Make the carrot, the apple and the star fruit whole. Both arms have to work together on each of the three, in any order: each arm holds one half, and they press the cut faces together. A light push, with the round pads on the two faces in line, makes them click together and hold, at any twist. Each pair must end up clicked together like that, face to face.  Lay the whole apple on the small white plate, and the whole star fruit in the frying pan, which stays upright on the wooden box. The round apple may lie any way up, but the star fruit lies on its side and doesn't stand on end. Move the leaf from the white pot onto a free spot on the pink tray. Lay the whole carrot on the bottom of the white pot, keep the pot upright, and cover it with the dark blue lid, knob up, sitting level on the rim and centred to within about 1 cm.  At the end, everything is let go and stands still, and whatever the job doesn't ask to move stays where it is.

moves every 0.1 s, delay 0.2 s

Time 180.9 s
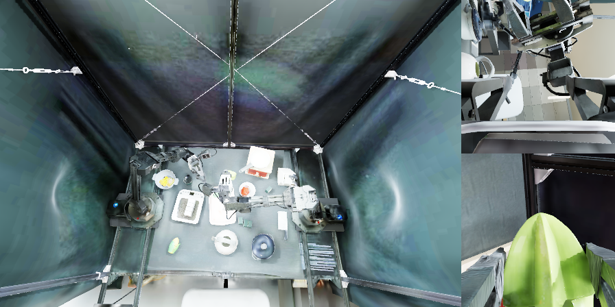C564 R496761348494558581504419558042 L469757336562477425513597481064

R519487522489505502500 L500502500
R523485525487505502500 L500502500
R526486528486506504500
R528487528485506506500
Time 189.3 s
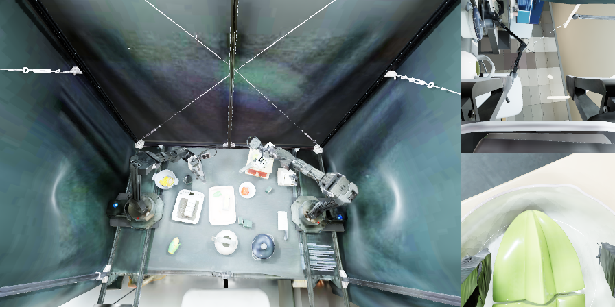C564 R540777378467588533557491581059 L468757336561477425512597480064

R501470496
R504453491
R507446486
R515454480
R518463476
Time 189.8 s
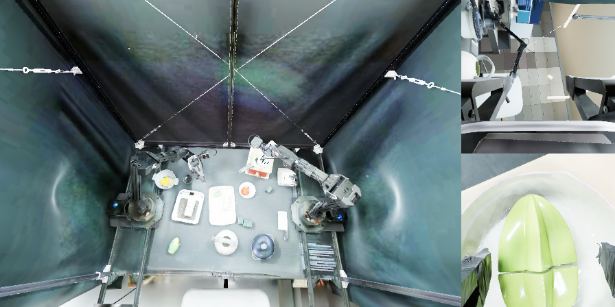C564 R542772377468589532557492581059 L468757336561477425512597480064

R517474477
R519484476
R520491475
R519494476
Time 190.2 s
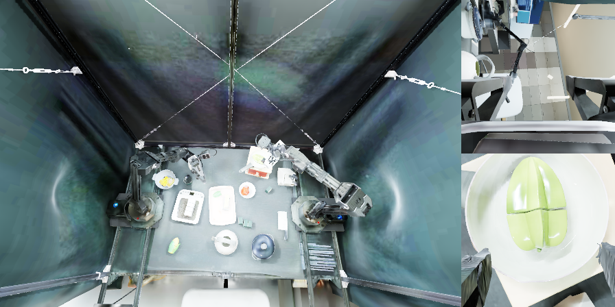C564 R548758370467588533558491581059 L468757336561477425512597480064

R515496481
R512498485
R509500487
R507500489
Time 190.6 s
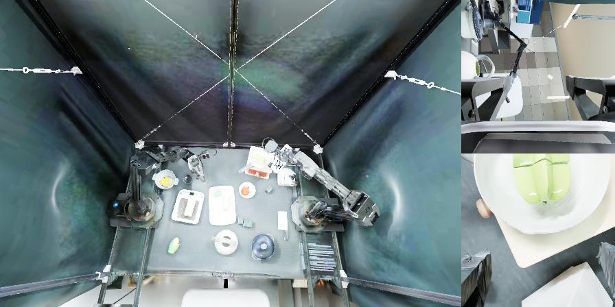C564 R555754362467588534558491581059 L468757336561477425512597480064

R506501490
R505501491
R505502492
R505502492
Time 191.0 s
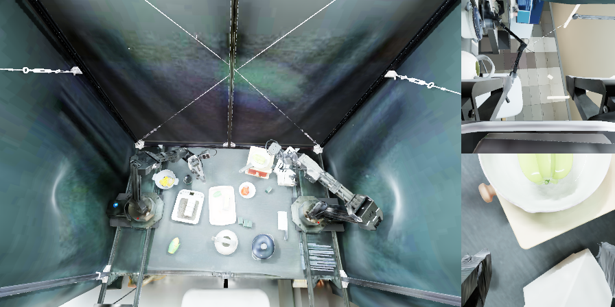C564 R558754359467588534558491581059 L468757336561477425512597480064

R505502492
R503502495
R501503497
R499503498
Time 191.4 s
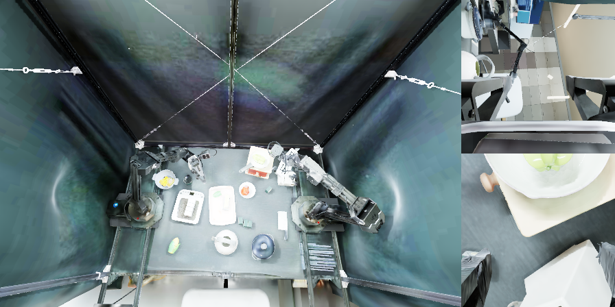C564 R560753357466588534558491581059 L468757336561477425512597480064

R498503498
R499503498
R499502499
R498502499
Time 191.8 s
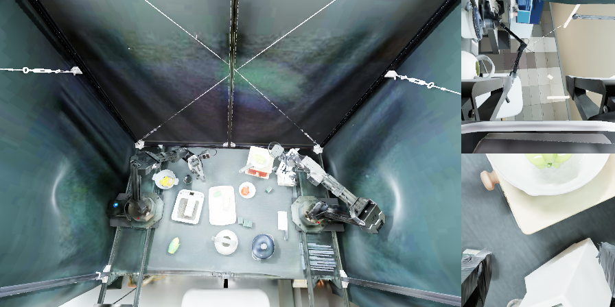C564 R561753357466588534558491581059 L468757336561477425512597480064

R498502499
R499502499
R499502499
R499503499
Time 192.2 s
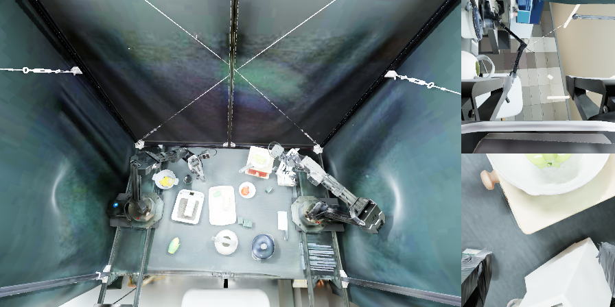C564 R561753357467588534558491581059 L468757336561477425512597480064

R499502499
R498502499
R498502499
R499503499
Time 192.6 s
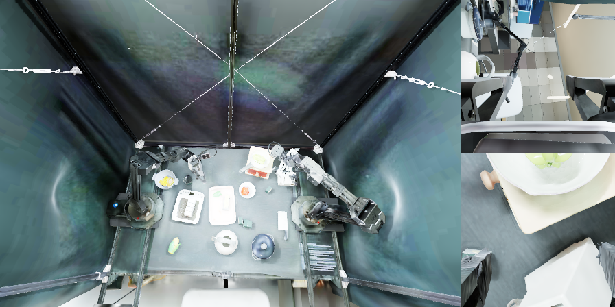C564 R561753357467588534558491581059 L468757336561477425512597480064

R499502499
R499502499
R499502499
R498502499
R498502499
R498502499
R498502499
R499502499
R498502499
R498502499
R498502499
done
